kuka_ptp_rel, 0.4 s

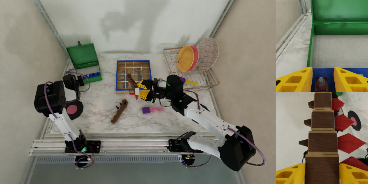R joints 35 66 42 9 -39 105, 243 -25 271, 30 93 -20, -45 -5 -89, 41. L joints 16 113 43 48 0 0, 471 426 68, 90 23 -37, 25 -97 0, 26. Camera -116 -2 854, 51 -2 -86, -1 -100 2

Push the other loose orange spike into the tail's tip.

R: GRIP(0.0)
L: PTP_REL {A1 0.11, A2 0.02, A3 -0.06, A4 0.03, A5 0.09, A6 0.04}
L: GRIP(27.0)
